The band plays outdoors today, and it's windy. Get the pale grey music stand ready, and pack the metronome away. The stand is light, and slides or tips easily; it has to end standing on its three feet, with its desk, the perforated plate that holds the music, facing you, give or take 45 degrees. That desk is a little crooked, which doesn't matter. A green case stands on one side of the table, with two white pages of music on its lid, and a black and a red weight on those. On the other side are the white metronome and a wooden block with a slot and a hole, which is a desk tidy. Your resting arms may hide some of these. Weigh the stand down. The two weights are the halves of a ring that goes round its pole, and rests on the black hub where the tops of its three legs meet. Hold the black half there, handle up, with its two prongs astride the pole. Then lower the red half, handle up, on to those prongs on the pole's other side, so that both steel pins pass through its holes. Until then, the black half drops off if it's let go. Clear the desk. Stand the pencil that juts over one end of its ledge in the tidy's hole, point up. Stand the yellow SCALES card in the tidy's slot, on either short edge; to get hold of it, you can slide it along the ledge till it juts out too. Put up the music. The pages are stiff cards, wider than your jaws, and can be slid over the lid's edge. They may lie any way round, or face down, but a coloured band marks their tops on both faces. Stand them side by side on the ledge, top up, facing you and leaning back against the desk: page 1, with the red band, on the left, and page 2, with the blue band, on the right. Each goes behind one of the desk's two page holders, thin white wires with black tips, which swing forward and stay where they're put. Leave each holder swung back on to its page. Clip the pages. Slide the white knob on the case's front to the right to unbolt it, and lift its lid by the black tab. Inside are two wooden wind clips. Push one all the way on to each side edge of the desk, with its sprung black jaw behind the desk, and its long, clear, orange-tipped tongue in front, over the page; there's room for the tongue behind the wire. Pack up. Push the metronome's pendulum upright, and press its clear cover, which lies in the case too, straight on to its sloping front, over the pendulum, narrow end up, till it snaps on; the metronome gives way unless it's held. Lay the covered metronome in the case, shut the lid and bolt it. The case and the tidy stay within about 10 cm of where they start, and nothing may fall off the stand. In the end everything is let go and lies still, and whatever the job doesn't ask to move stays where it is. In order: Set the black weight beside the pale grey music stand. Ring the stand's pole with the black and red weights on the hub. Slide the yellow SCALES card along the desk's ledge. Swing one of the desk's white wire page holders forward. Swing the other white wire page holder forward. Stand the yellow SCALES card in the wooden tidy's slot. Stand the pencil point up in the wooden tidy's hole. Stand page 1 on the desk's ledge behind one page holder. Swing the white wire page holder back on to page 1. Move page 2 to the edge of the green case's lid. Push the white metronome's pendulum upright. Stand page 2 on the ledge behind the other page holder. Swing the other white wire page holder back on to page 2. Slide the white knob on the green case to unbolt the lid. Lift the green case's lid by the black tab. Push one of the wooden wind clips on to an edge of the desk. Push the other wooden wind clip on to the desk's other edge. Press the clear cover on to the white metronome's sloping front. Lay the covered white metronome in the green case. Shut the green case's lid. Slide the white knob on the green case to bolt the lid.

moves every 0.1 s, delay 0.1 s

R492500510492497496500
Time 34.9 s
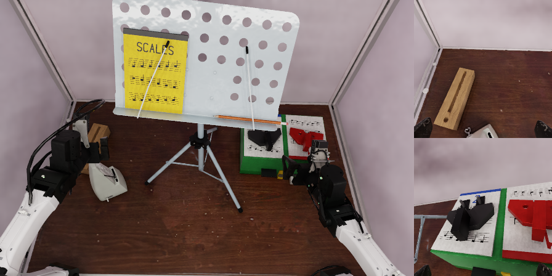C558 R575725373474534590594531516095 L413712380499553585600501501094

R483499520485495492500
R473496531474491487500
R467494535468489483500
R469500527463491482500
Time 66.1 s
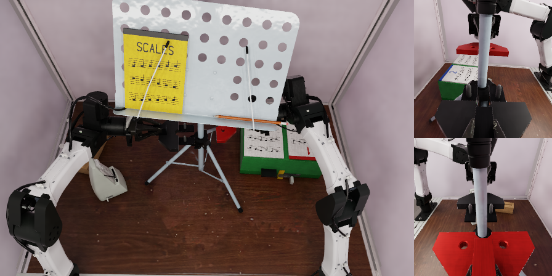C558 R523693384403524496496502600016 L469699382599511504505497400016

R500496497 L500495500503500499490
R500496497 L500496500
R500495497 L501496499
R500496497 L505497500
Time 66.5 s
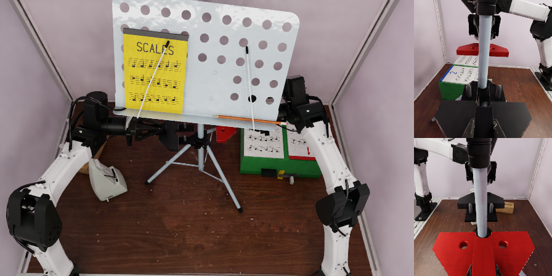C558 R523693384403524496496502600016 L469698382599511504505498400016

R500496497 L509499500
R500496497 L515500500
R500496497 L520501501
R500496497 L522502503
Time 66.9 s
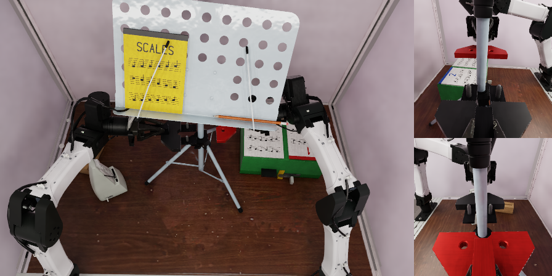C558 R523693384403524496496502600016 L472698381599511504504499400016

R500496497 L523502505
R496496497 L526500503
R492496497 L526495501
R486496497 L525490501503500498490
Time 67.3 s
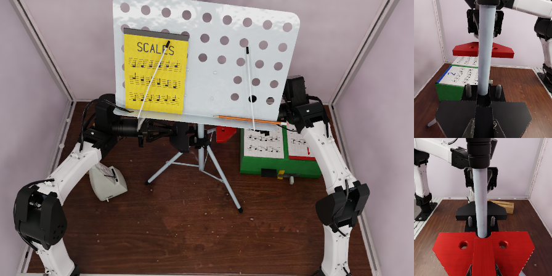C558 R522693384403524495495502600016 L478701382599512505505498400016

R482497498 L524489501503500498490
R480498500 L521491501503500498490
R480500502 L517494501503500498490
R483502505501503500490 L511496501503500498490
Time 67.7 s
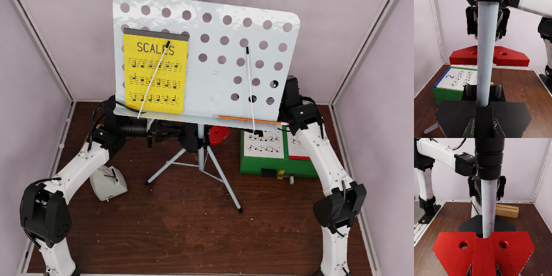C558 R516691381403522491491501600016 L485702383599512505505498400016

R486505507501504499490 L507498501503500498490
R492507509500505499490 L505498500
R493506509501505498490 L504499500
R494506507501504498490 L503499500
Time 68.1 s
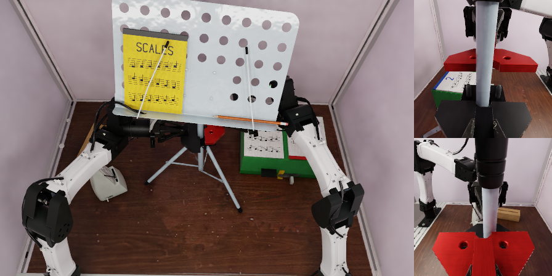C558 R514691382403521492492502600016 L486702383599511505505499400016

R495504505502504498490 L503499500
R496503504502503499490 L502499500
R496503504502503499490 L503499500
R497503504501503499490 L502499501
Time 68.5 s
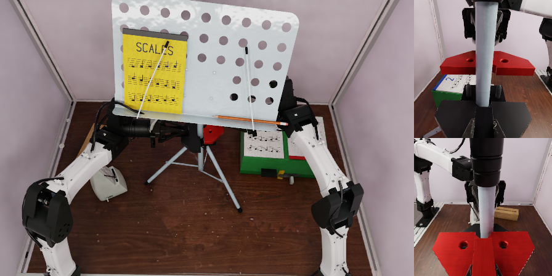C558 R513691382403521493493501600016 L486702383599511505505499400016

R497503503 L502498500
R498504503 L502499501
R498504503 L502498500
R498504503 L502498500
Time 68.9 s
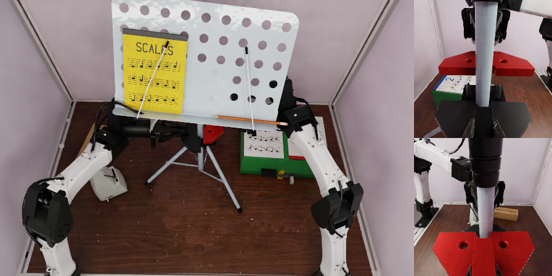C558 R513691383403521493493502600016 L486702383599511505505500400016

R498503503 L501498501
R498503503 L501498500
R498502502 L501498500
R498503502 L501498500
R498503502 L501498500
R498503502 L501499501
R499502502 L501499500
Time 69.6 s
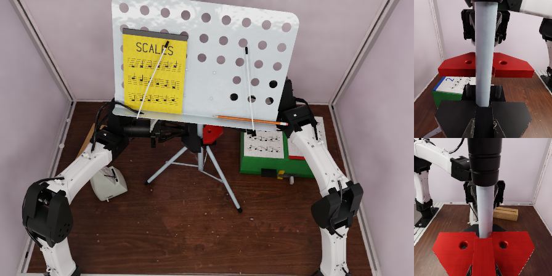C558 R513692383403521493493502600016 L486702383599511505505500400016

R499502502
R499501502
R499500502
hold
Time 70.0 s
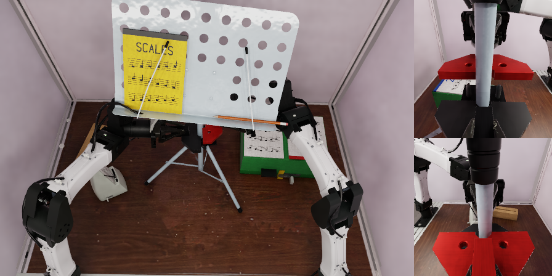C558 R512692383403522493494502600016 L486701383599510505505500400016

hold
hold
hold
hold
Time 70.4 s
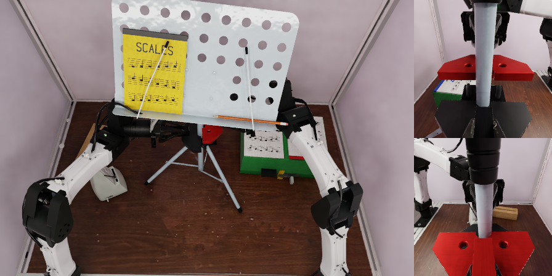C558 R512692383403522494494502600016 L486702383599510505505501400016

hold
R501499501
R501499501
R501500502
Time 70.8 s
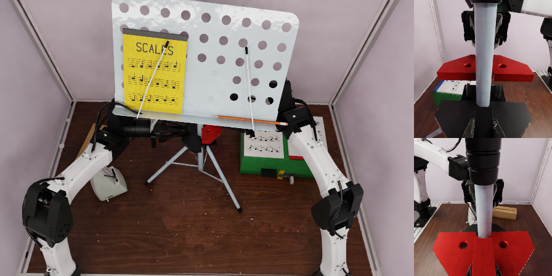C558 R512692383403522495495501600016 L486702383599510505505501400016

R501501502
R501501502
R501501502
R501503502
R500505501501500499490
R500509501501499499490
R499511501
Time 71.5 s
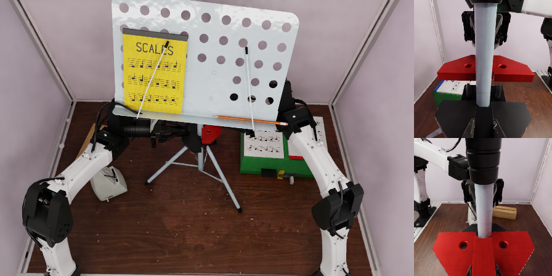C558 R512692383403522495495501600016 L486702383599510505505501400016

R499513501502498499490
R499513501503498499490
R499508500503498500490
R499507500
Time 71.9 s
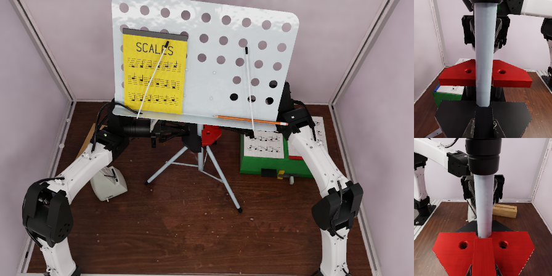C558 R512695383403523495495501600016 L486702383599510505505501400016

R499506500
R500503500
R500504500
R500507500
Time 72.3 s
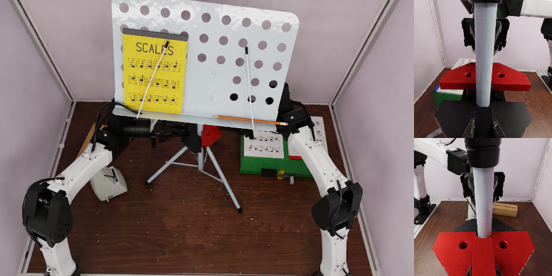C558 R512696383403524495495501600016 L486702383599510505505501400016

R500511500
R500512500503499500490
R500512500503499501490
R501513500
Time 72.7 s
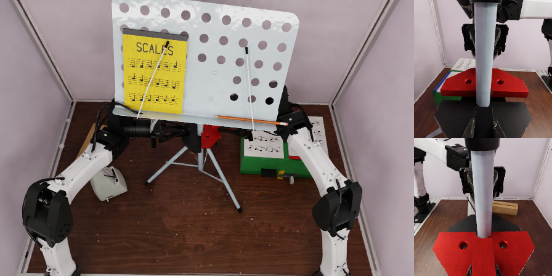C558 R511699383403524495495501600016 L486702383599510505505500400016

R501514501
R500513501
R500510501
R500508500503498501490
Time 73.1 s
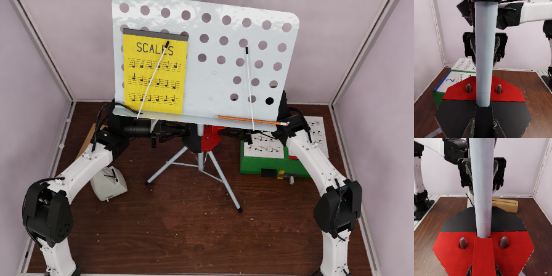C558 R511704383403524495495501600016 L486702383599510506506500400016

R500507500
R500507500
R500507500
R500507500
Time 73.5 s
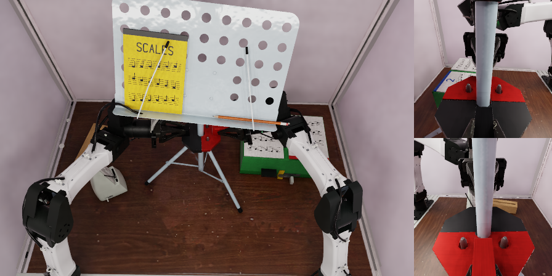C558 R512704383403524495495500600016 L486702383599510506506500400016

R500507500
R500507500
R501507501
R500507501
R501508501
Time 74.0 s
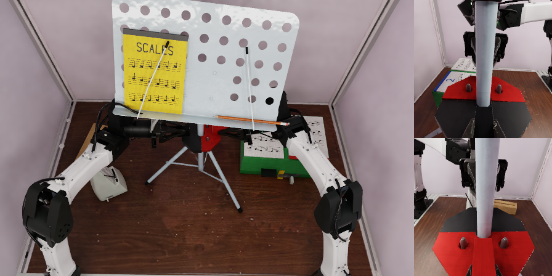C558 R511704383403523495494498600016 L486702383599510506506500400016

R501508500
R500508501
R501508500
R501507500
R500508500
R500508501
R501508501
R501508501
R501507501
R501507500
R500508500
R500508500
R501508501
R501508501
R501507501
R501508501
R501508501498499499530 L500499500500501500530
R500508500498499499530 L500499500500501500530
R500508501497500499527 L500499500499500500526
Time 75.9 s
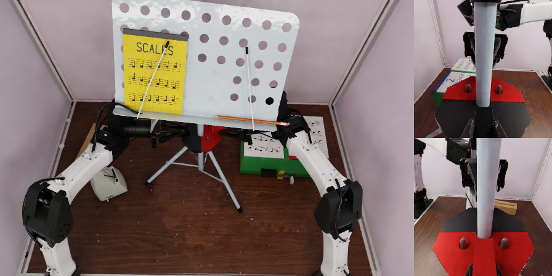C558 R511703383403523495494496600030 L487701383599510505505502400030

R501508502496500499500 L500506502497499502500
R501509502496501499500 L499511502495498503500
R501509502495501498500 L499512502494498503500
R501510502495501498500 L499512503494498503500
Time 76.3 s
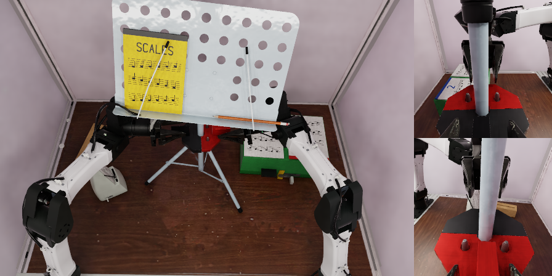C558 R511703383403522494493494600044 L487698382600507504503505400044

R501509502495501498500 L499512503494498503500
R501509502495501498500 L499512503494498503500
R501509502495501498500 L499512503494498503500
R501509502495501498500 L499512503494498503500
R512509503495501498500 L489515502493498503500
R523509503495501498500 L478516502493498504500
R538510504495501498500 L462519501493498504500
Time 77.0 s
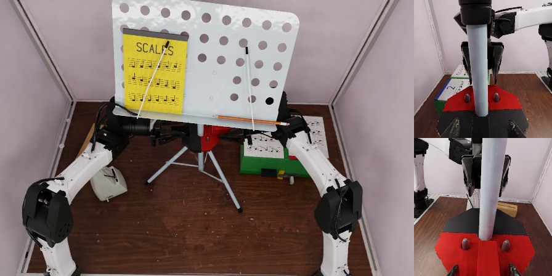C558 R512704382403522493492495600044 L487698382600507503502506400044

R553509506496502498500 L448522500493498504500
R553509501499504497500 L440519492493496504500
R546509494503506496500 L441515483493496504500
R527509480510511495500 L449505463493495504500
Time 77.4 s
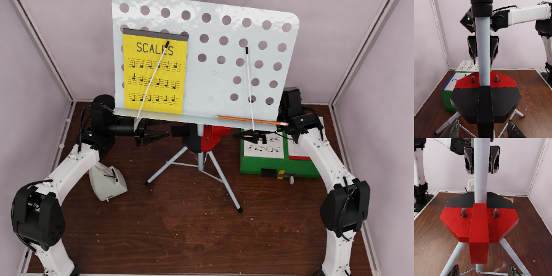C558 R525706385403524497496496600044 L473699382600508506505506400044

R515508473515516495500 L455494448493493504500
R512504472521524498500 L464487437494489505500
R511496477525530502500 L472483434495485506500
R516483478526535511500 L489478444498480508500
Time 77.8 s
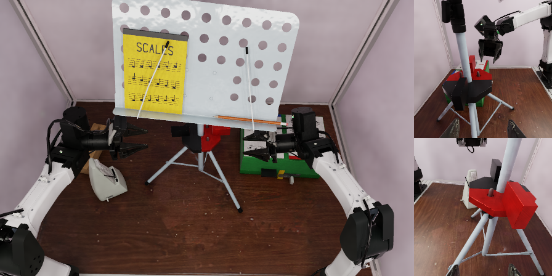C558 R531710370404527510506485599044 L460690365599508512511511401044

R521471480526539518500 L503478457498475510500
R519450478523538527492 L521476476497471510460
R516432476521535533492 L530474491497467510460
R511417476516530538494 L532469508498462508471
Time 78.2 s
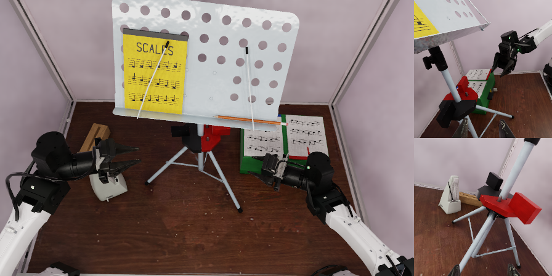C558 R535705354409509540534464587040 L463671344596506526523525406014

R510415477510527540500 L531470518499458506500
R511416484502526541500 L531472531498454502500
R513420491495526540500 L532475541498451500500
R514421509489530536500 L531476553497449495500
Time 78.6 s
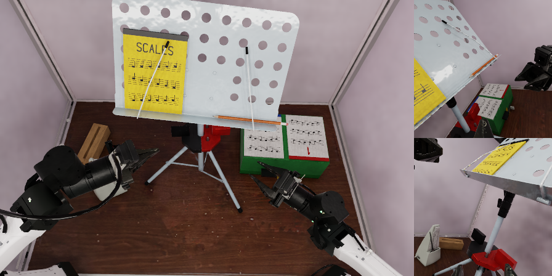C558 R532680339419472551558467574037 L478650337588499547545532417000

R515415522485533533500 L527473559498448490500
R512415540483539525500 L518476565498450484500
R506430553480542516500 L511476565499454480500
R498455564477543504500 L502484560499461479500
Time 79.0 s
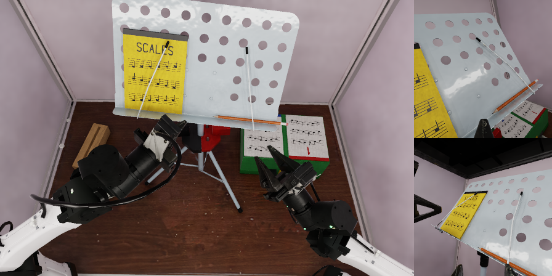C558 R534643338448449569581497559037 L493637351560487579579525445000

R489478569476542493500 L497487554499467479500
R488497564477538486500 L493495545499474481500
R489506556479534483500 L492500540499478483500
R495508545483530484500 L493507534498483487500
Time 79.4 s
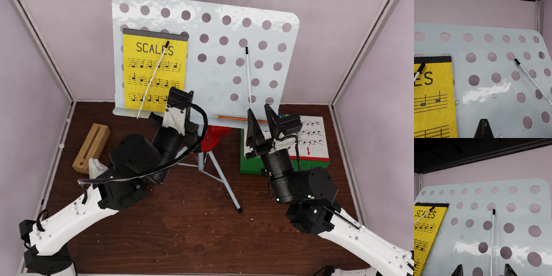C558 R529633354470462588594503533037 L494631361537476590593510464000

R495511539485527484500 L494510531498485490500
R495517533486522485500 L496513525497489495500
R495520529488519486500 L498515519496492499500
R497520522490514489500 L500517515496494501500
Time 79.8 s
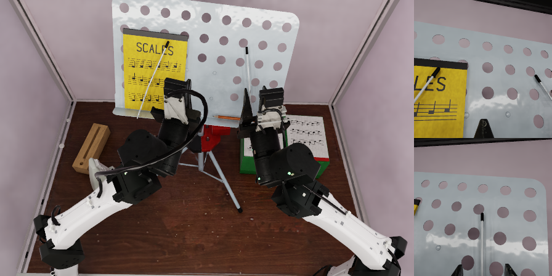C558 R527630363487474596599495512037 L493628366525470592596498473000

R499518516493511492500 L501518514495495502500
R500516512494508494500 L502520515495495503500
R499514511495507495500 L503521515495495504500
R499512510496506496500 L504521515495495504500
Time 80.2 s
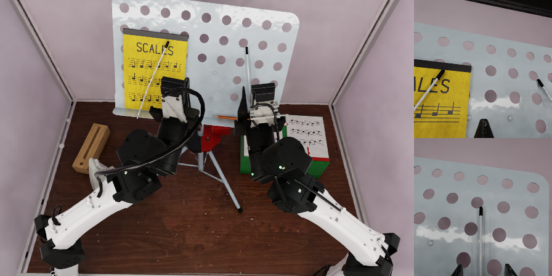C558 R527631365490477597599491508037 L492628366524469592596496474000

R499511510496506497500 L504521515495495505500
R498511510497505497500 L504521515495495505500
R498512510497505497500 L505522515495496505500
R497512510497505498500 L505523515495496505500
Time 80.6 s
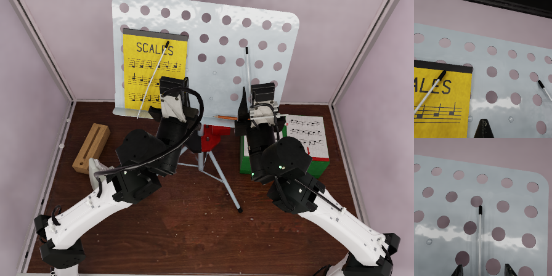C558 R527631365490478597599490508037 L491627366523469592597496474000

R497512510497505498500 L506523515495496505500
R497511510497505498500 L506523515495496505500
R497511510497505498500 L506523515495496505500
R497511510497505498500 L506524515495496506500
R497511510497505498500 L506524515495496506500
R497511510497505498500 L506524515494496506500
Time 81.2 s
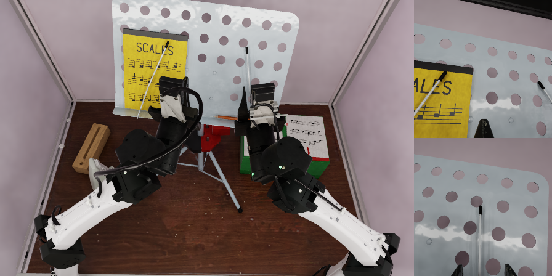C558 R527632365490478597599490508037 L491627366523469592597495474000

R497511509497504498500 L506524515494496506500
R499508506498503498500 L506524515494496506500
R502503503 L506524515494496506500
R505499501 L506524515494496506500
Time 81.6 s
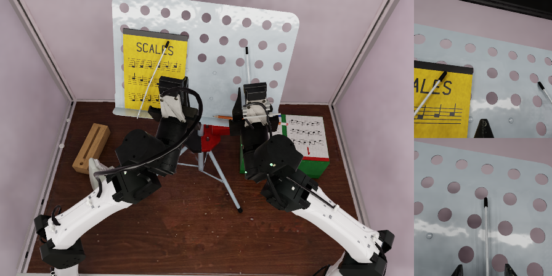C558 R525635367492480598599488505037 L491627366523469592597495474000

R504499501 L506523514495496506500
R504499501 L506519511496497505500
R504499501 L504512506498498503500
R504499501 L502507503
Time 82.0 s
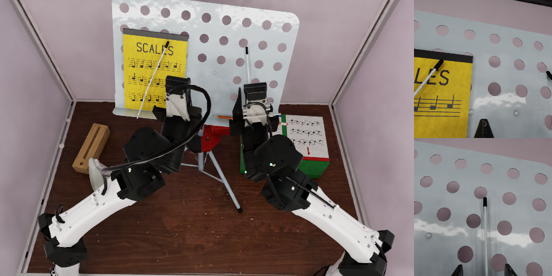C558 R526635367493480598599488505037 L492631369521473594597498477000

R504499501 L502506502
R504499500 L502506502
R504499500 L502508507
R503499500 L503510512499499503500
R503499500 L503513518499499503500
R502499500 L506515522499500503500
